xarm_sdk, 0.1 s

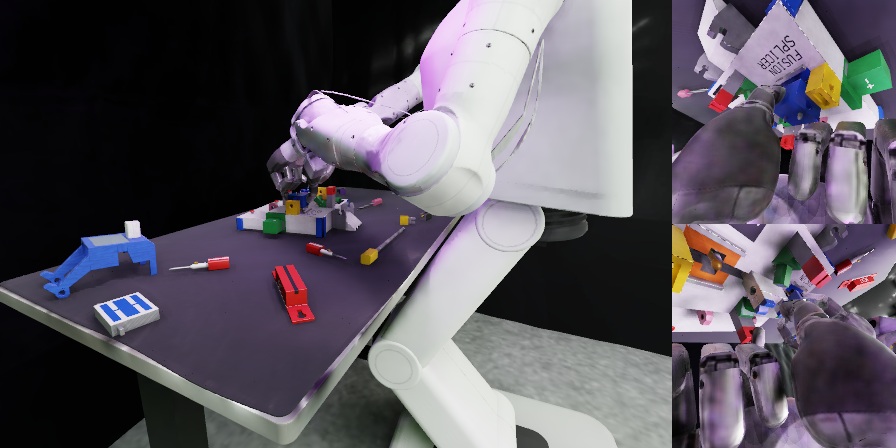R 471 -4 117, -7 50 -86, -99 -17 -2, 31, tips -40 -75 199, -36 -112 198, -18 -75 99, 1 -78 90, 19 -87 80. L 451 92 83, 5 -25 -97, 98 21 0, 37, tips -46 73 198, -45 122 199, -17 75 101, 3 76 93, 21 82 84. Camera -30 775 243, 47 -85 -26, -88 -48 0
right.set_servo_cartesian([471.2, -3.7, 117.0, -178.6, 30.5, -79.6])
right.set_gripper_position(281)
right.move_thumb(-39.7, -74.6, 199.5)
right.move_index(-36.3, -112.5, 197.9)
right.move_middle(-17.5, -74.6, 98.9)
right.move_ring(1.1, -78.3, 90.5)
right.move_little(19.4, -86.6, 80.0)
left.set_servo_cartesian([451.2, 91.9, 82.5, 180.0, 14.9, 102.2])
left.set_gripper_position(335)
left.move_thumb(-45.8, 73.4, 198.1)
left.move_index(-45.0, 121.5, 199.3)
left.move_middle(-16.6, 74.8, 100.8)
left.move_ring(2.7, 75.8, 92.7)
left.move_little(20.6, 82.5, 84.2)

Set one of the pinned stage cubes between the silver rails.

right.set_servo_cartesian([471.0, -3.5, 116.9, -178.5, 30.6, -79.6])
right.set_gripper_position(304)
right.move_thumb(-39.4, -75.4, 199.2)
left.set_servo_cartesian([451.3, 91.9, 79.7, 179.9, 14.9, 102.2])
left.set_gripper_position(227)
left.move_thumb(-45.9, 73.2, 198.1)
left.move_index(-44.9, 121.3, 199.3)
left.move_ring(2.8, 75.7, 92.8)
